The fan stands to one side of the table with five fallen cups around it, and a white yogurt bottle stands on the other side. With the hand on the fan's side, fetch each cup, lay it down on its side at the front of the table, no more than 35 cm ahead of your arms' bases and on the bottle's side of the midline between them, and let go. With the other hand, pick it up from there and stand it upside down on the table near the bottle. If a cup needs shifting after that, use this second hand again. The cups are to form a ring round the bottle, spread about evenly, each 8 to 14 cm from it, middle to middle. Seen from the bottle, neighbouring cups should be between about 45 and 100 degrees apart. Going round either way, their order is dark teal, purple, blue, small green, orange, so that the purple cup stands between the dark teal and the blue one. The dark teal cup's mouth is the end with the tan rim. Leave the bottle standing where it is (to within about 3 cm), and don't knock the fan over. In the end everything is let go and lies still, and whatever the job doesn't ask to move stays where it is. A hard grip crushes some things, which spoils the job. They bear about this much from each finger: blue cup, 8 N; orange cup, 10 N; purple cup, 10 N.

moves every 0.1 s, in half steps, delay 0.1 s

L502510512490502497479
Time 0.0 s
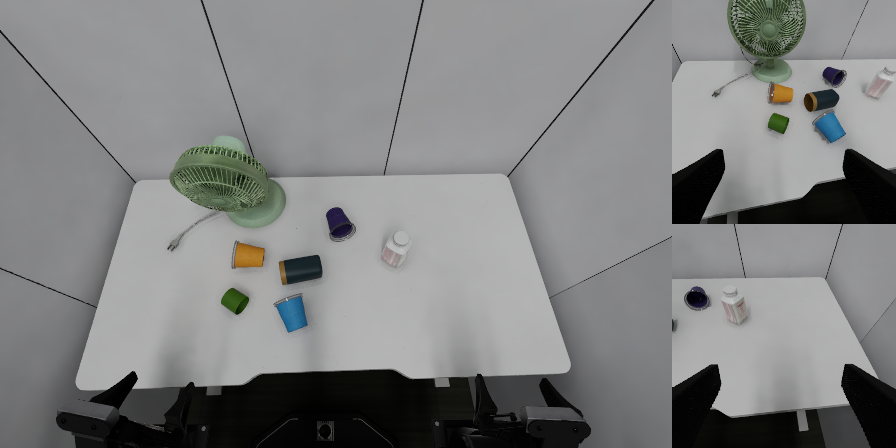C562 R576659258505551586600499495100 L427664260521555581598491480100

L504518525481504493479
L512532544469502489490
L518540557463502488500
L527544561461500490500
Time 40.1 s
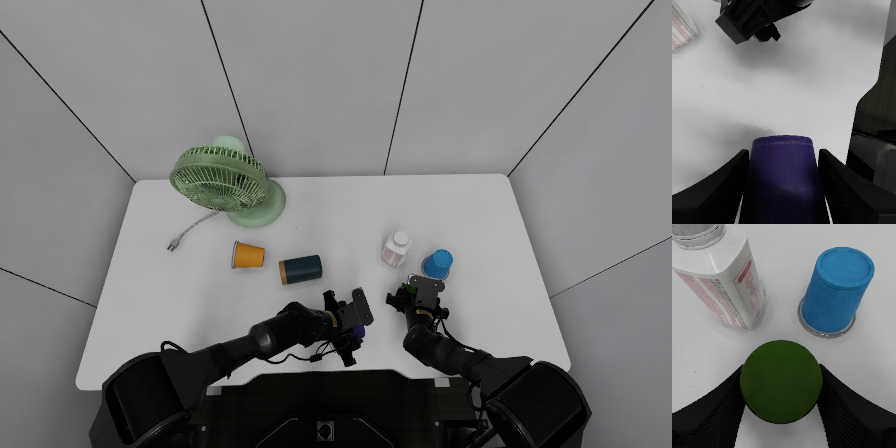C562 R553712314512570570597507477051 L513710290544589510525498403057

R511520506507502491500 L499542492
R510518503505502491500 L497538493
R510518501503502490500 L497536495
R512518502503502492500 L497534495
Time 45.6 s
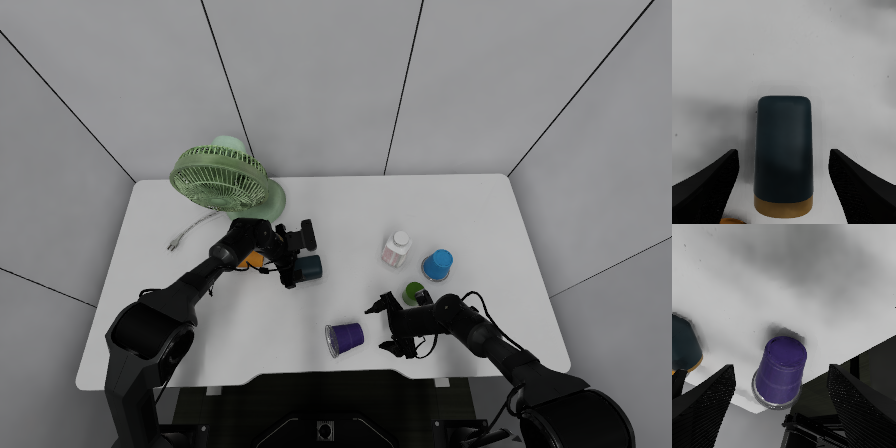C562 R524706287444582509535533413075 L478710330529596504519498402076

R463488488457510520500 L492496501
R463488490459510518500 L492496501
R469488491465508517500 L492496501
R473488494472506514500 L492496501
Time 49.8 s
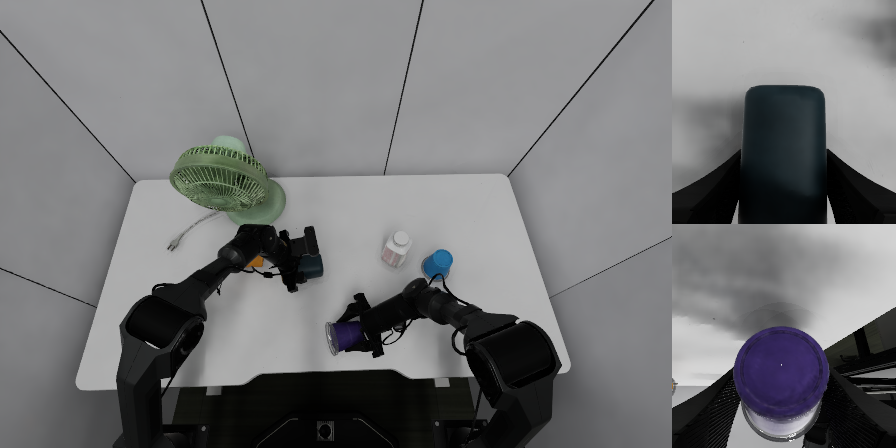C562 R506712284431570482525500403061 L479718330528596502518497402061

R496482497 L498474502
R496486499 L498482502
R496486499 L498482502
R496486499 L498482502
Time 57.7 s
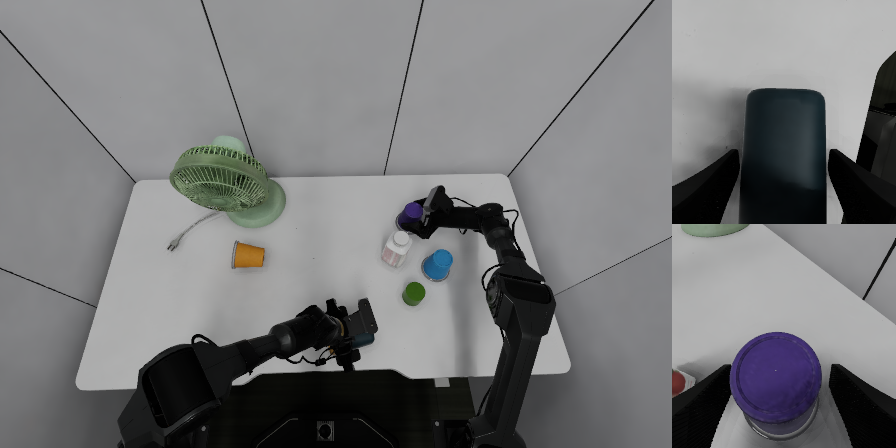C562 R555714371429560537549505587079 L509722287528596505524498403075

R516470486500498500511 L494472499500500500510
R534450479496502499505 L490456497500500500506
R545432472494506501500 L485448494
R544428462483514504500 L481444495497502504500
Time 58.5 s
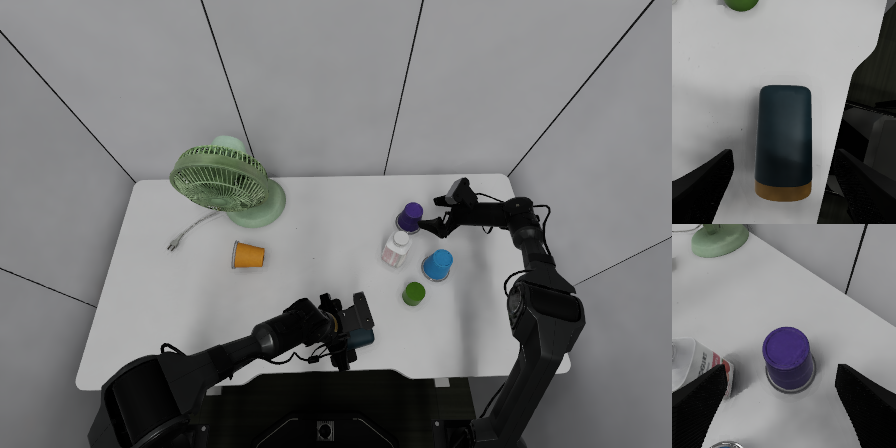C562 R564698362432564536558517580089 L506708287529596504523497403085

R495470441456530508500 L460462524500508502500
R487478439456530508495 L457470528500508502500
R479482440456530508495 L455476530500508502500
R470488441457530506495 L455482534500510502495
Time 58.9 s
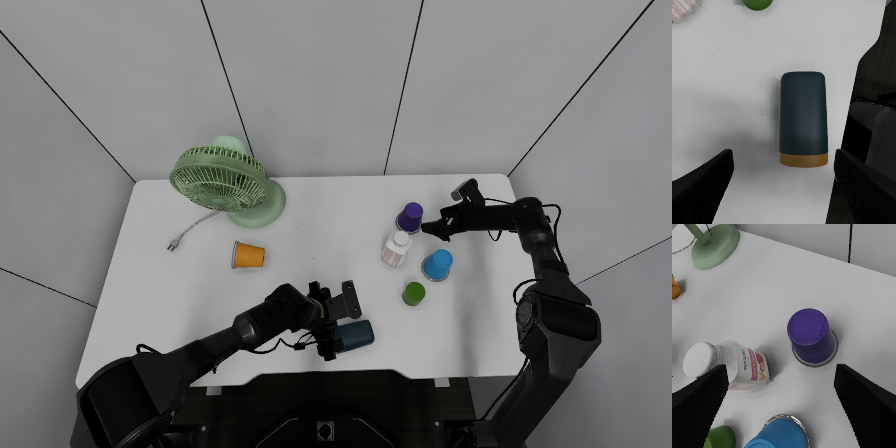C562 R564693353435569531569537562086 L499702292528596504520498402085

R464490440459528506495 L455486534500510502495
R461494439459528506495 L456490534500510502495
R461496439459530506495 L456492536502510502500
R461500439459530506495 L456494536502510502500
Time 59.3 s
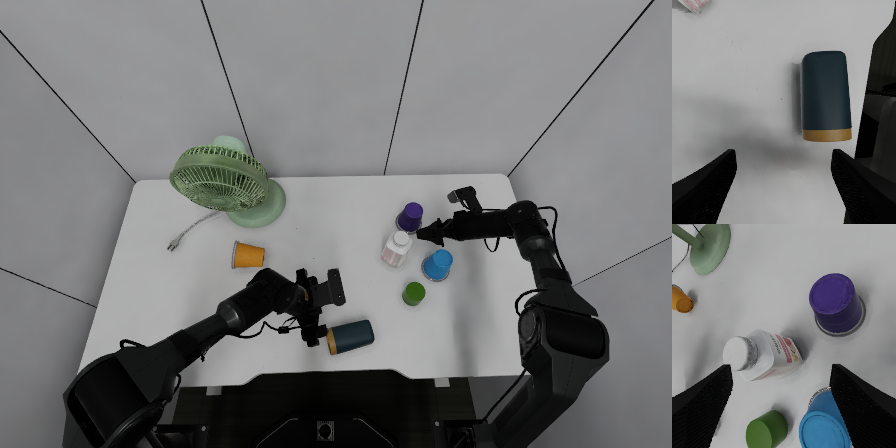C562 R559691343437574525576552539079 L491701298528596503516499401079

R461502439459530504500 L456496536502508502500
R461504439459530504500 L456496536500508502500
R459506439459530504500 L458498536500510502500
R459506439459530504500 L456502534500510502500
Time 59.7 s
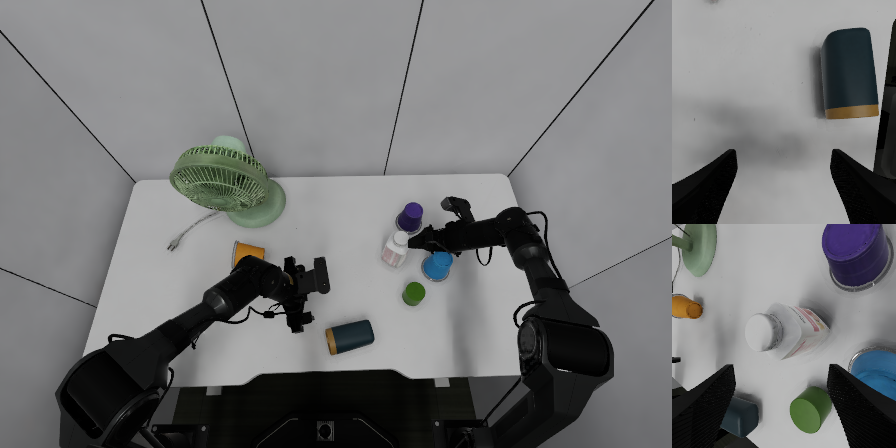C562 R553691333438577518579560512076 L484700305527596504513501401079

R459508439461530502500 L456508534500510502500
R457510437461530502500 L457512532498510502500
R457510437459532502500 L456512534498510502500
R459510439459532502500 L456512534498510502500
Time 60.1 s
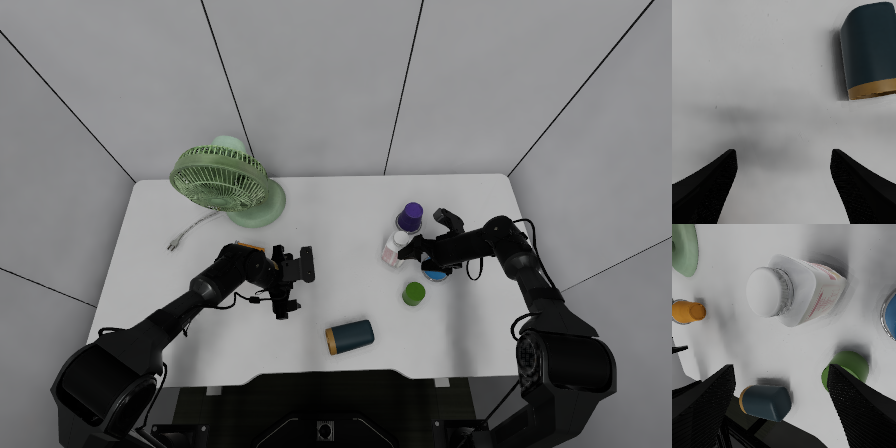C562 R546692323439579510577562484076 L476701312528596505509503400079

R458512441461532502500 L456512534498510502500
R458512441461532502500 L457512532500510502500
R458514441461532502500 L457514532500508502500
R458514443461532502500 L459514532498508500500
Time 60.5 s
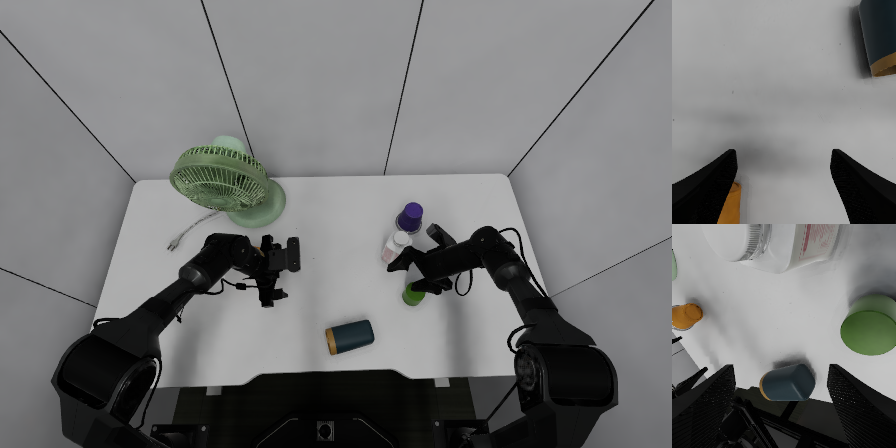C562 R539694312439579502571556457076 L469702319527596506505505400079

R456514443461532502500 L459514532498510500500
R456514445461534502500 L459512532498510500500
R455514447463534503500 L459512532498510500500
R455516449463534503500 L457512532498510500500
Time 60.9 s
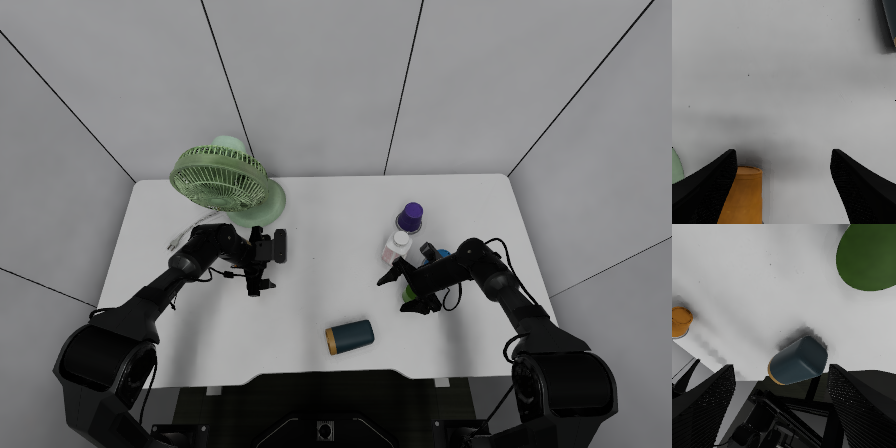C562 R533696302438578494562544434076 L461703326528596507501507400079

R455518451464534501500 L457514530500510500500
R453520452462536500500 L457514530500510500500
R452522454462536500500 L459512530500510500500
R453526461464534501500 L461510531498508500500
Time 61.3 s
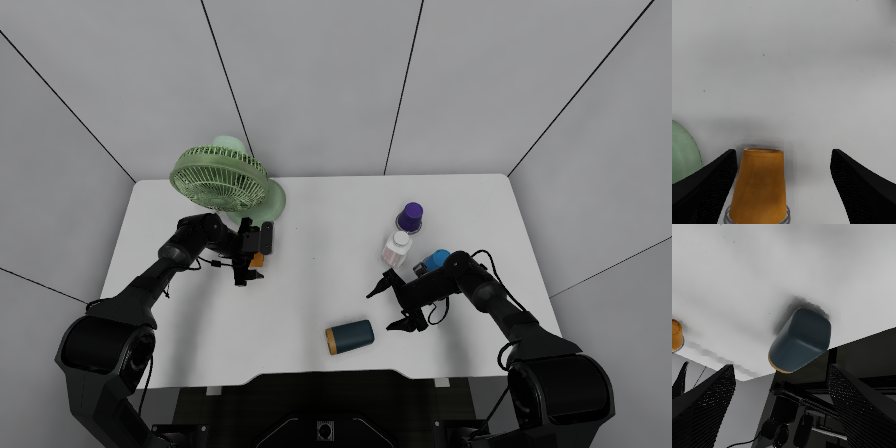C562 R525698294436576488548528417076 L454705333528596508497510401079

R458526467467530501500 L466510525498508498500
R466526473474526500500 L473510518496506497500
R473528480478520499500 L480508513496506497500
R478526485482516497500 L487508508496506499500
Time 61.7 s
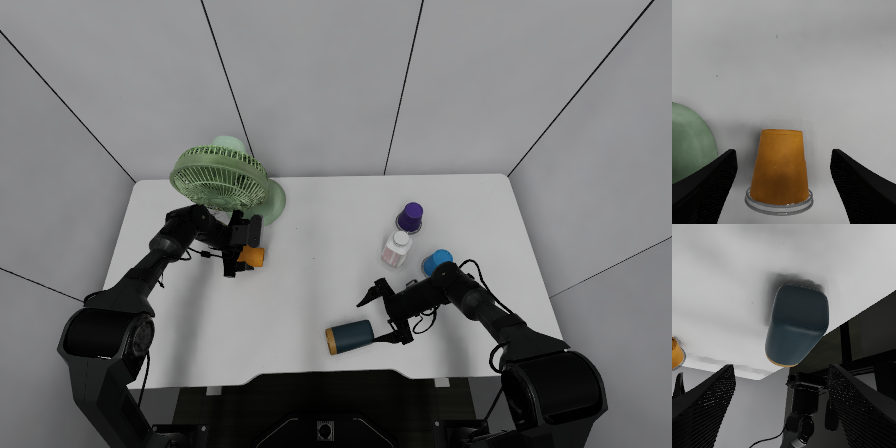C562 R519701289433573486535513407076 L448705338529595509494512401079

R481524489484514498500 L489508504496506499500
R483522489486514498500 L491506503496504499500
R485522490488512498500 L491506503
R486522488488510498500 L491504507498502500500
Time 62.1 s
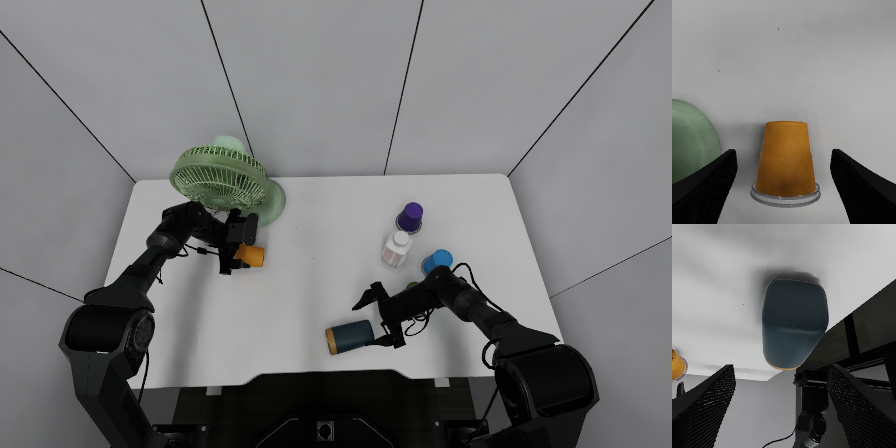C562 R516703287432572485528506404076 L446706340529595509492511401079

R488522488488510498500 L488504510
R489520490490508499500 L490504511
R493516493494506497500 L493504509
R497512493496504497500 L495502505
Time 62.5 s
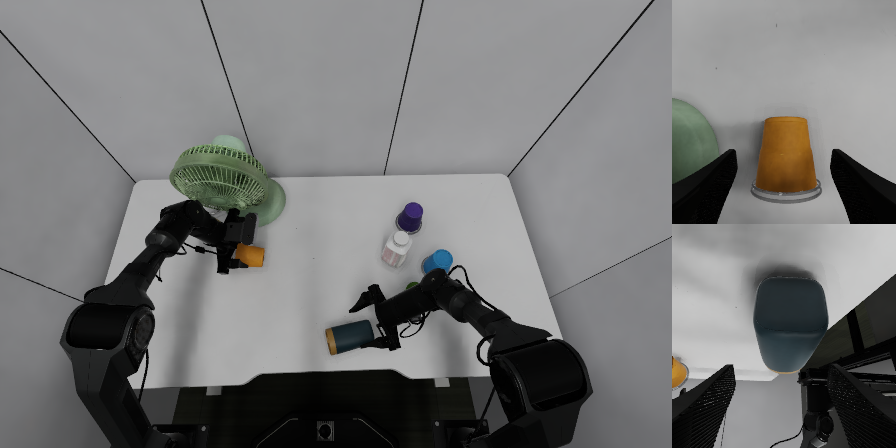C562 R514705287432571484525502403076 L445707340529595507491510401079

R499510494 L497500506
R499510494 L497500504
R499510494 L497500504
R499508494 L497500504
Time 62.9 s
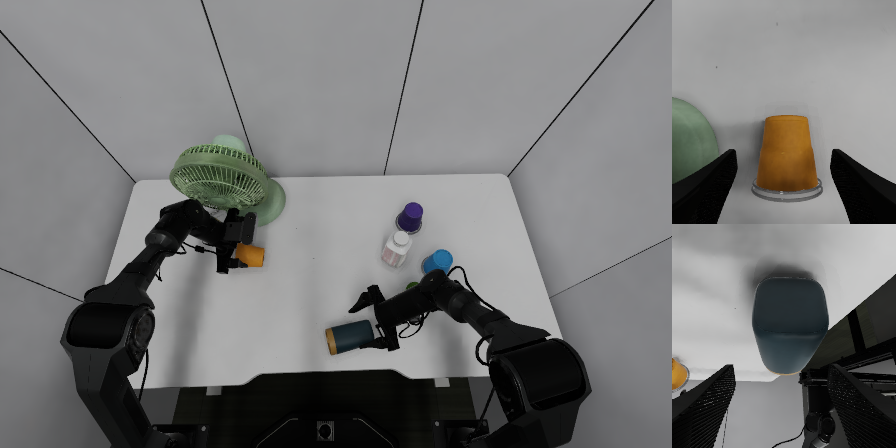C562 R513705286432571484524501403076 L444707340529595507491510401079

R501504496
hold
hold
hold
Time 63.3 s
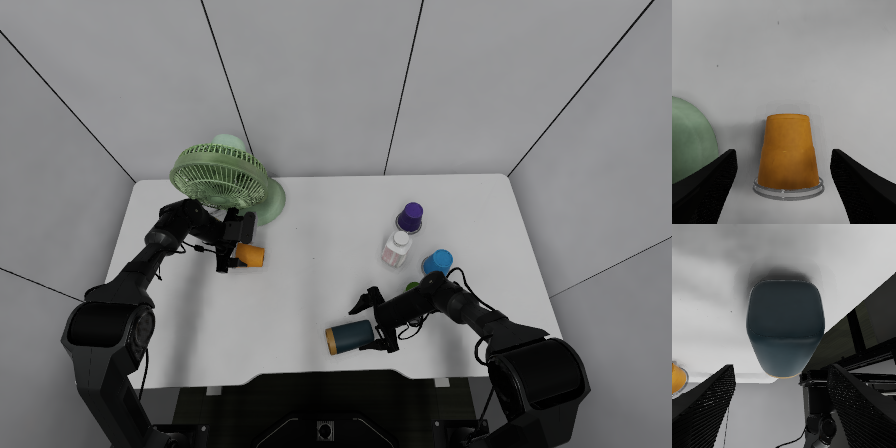C562 R513706286432572484523500403076 L444707340529595507491510401079

R500512498501502494500 L506514501
R503526496502504488500 L508526499
R497542495504504488500 L512546500
R495552495503502490500 L516560500
R490548497503500494500 L514560498500500500495
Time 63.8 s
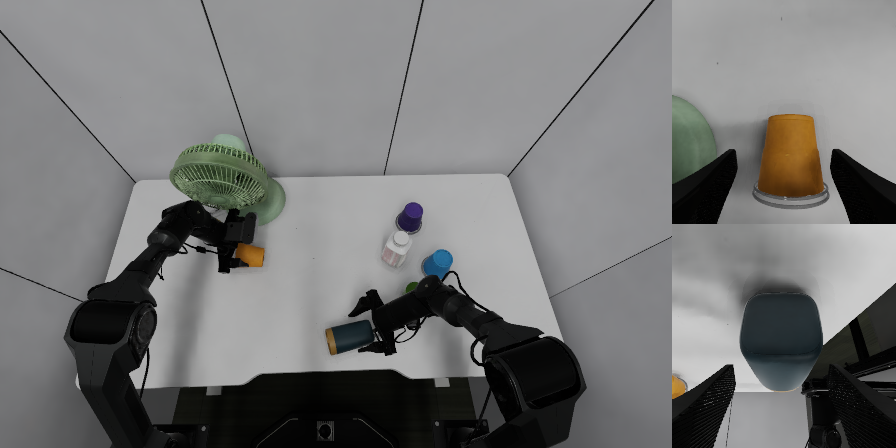C562 R513711285436575486521500402076 L444710342529595508493511401079

R488540500 L515554492498502500495
R490528500502498500495 L516540490498502500495
R492520501502498500495 L516532488498504500495
R496512499502498500495 L514522488498504500495
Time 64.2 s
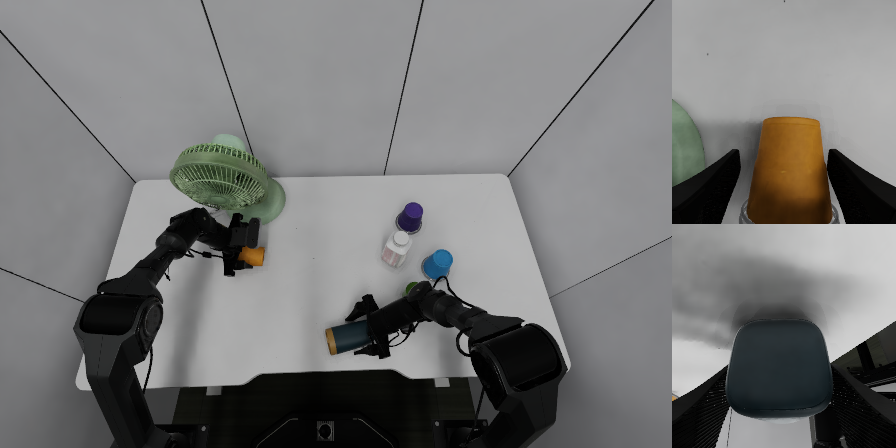C562 R511717284437576486520499402072 L445718343529595509494512401072

R498506500 L512518488498504500495
R500504500502498500495 L512514488496504501495
L512512486496504501495
R500502500502498500495 L510510485496504501495
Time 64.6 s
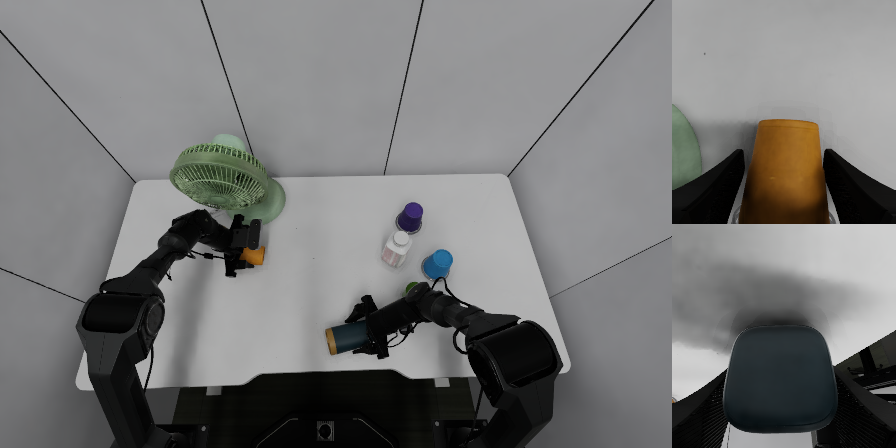C562 R511718284437577487520499402066 L445719343530595509494512401065

R498502498 L510508487498504502495
R498502498502498500495 L510508487498504502495
R500502500502498500495 L510510487498504502495
R500488500500498500495 L508496489498504502495
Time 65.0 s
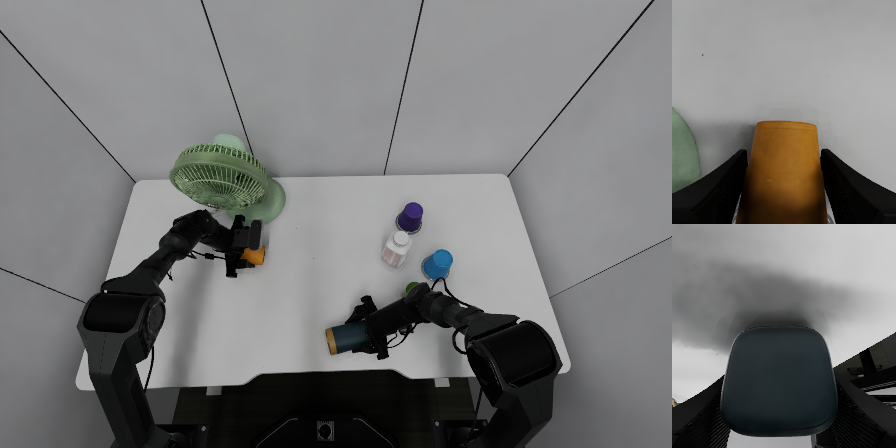C562 R511719284437577487520500402060 L446719343530595509493512401060

R500476500500500500495 L506484489498502502495
R500452500500500500495 L501458490498502500508
R498428502502498502508 L501434492
R496440499 L499442496
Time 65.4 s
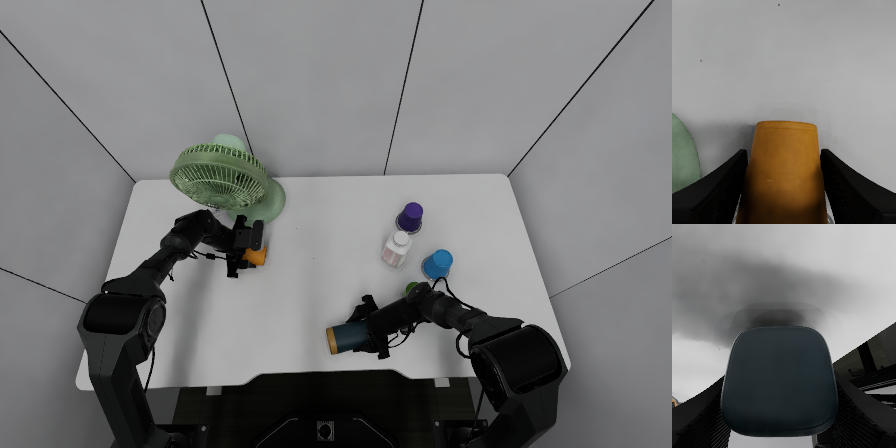C562 R511716284438577487520500402060 L447717342530595508492511401060

R496462499 L498460500
R496480499 L498480500
R496484501 L498486500
R496484501 L498486502
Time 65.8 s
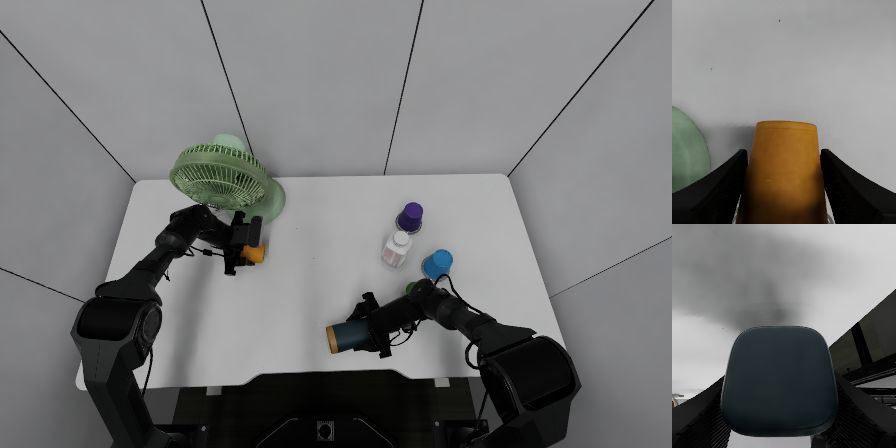C562 R511712284438577487521500402060 L447713341530595508492511401060

R496484501 L498486502
R498486502 L498488502
R498492502 L498492502
L498496502
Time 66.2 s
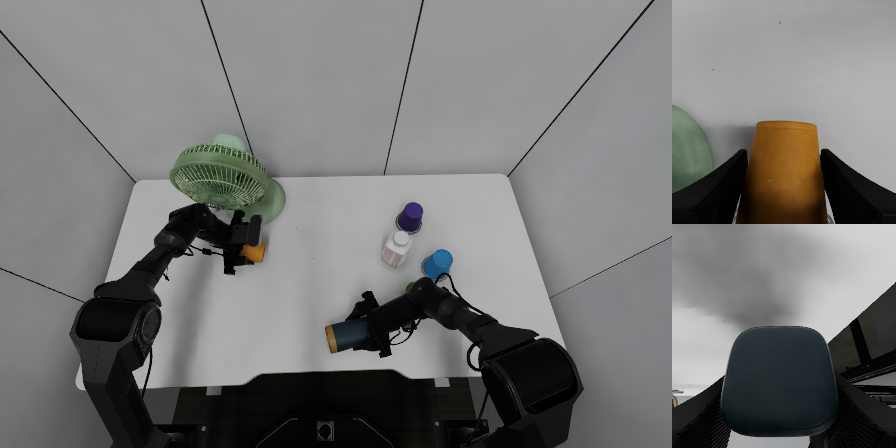C562 R511710284437576487521500402060 L447711341530595508492511401060

hold
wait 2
R504490515505496493500 L512496490498496502500
R506480529512492486500 L526492478498492502500
R509470548522486477500 L544490462496488501500
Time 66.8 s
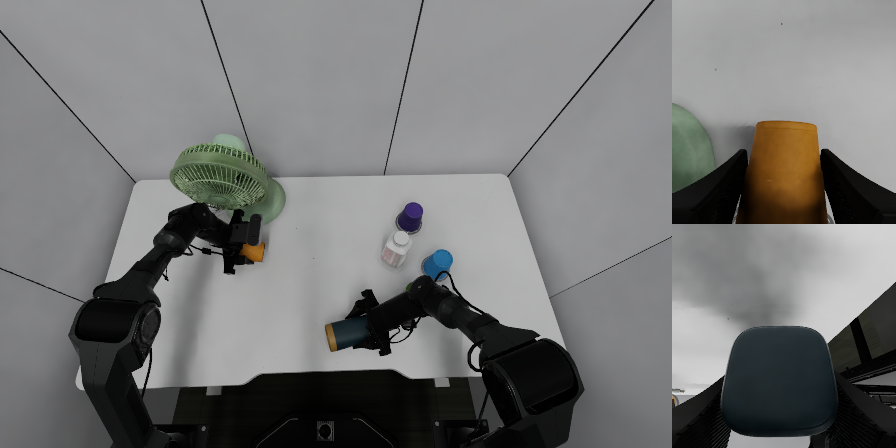C562 R511709286438578487522502402060 L447710341529595508493511401060

R511464558525482471500 L558492452496486501500
R513464563527480468500 L564496451495484503500
R515468563527482466500 L564496451497482504500
R515472563528482464500 L562498451498482502500
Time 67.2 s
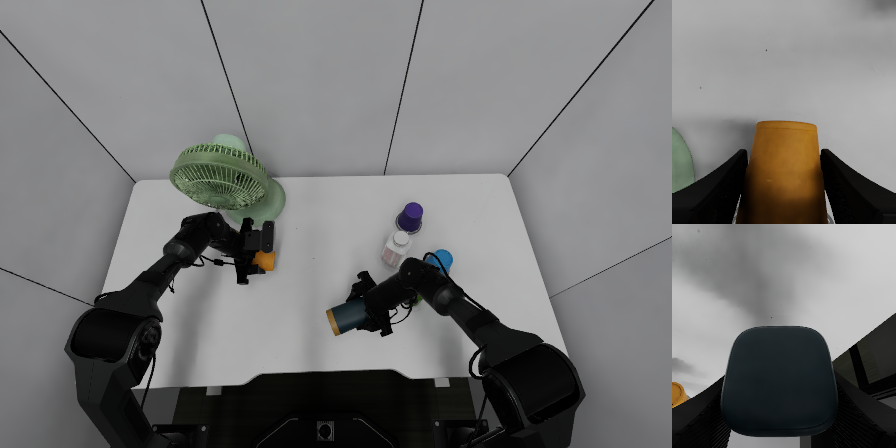C562 R513703296452587493533511406060 L456708333528596507500507400060

R515474565528482464500 L562498451498482502500
R514478567528482464500 L562500451498482500500
R516484567528482464500 L562500451498482500500
R516486567528484462500 L562502451498482500500
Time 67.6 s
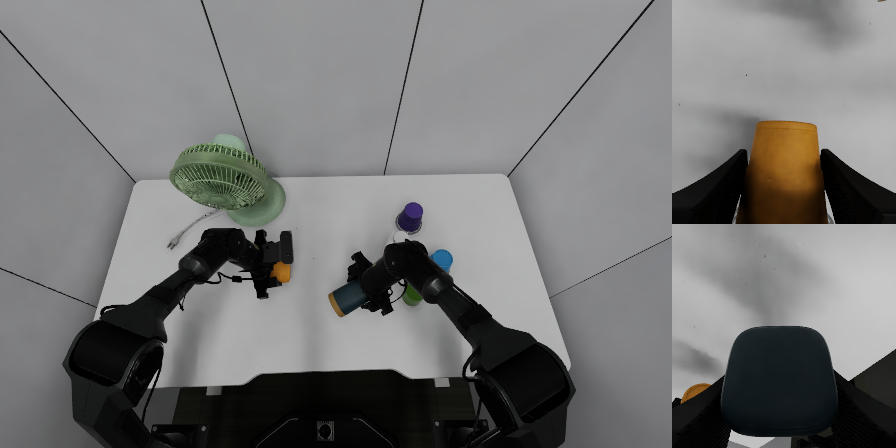C562 R515697307469595504546519413060 L466707324526596507509504401060

R514486569528484462500 L562502451498482500500
R514486571528484462500 L562502451500484500500
R513488573528484462500 L562502451500484500500
R511490574528484462500 L562504451500484498500
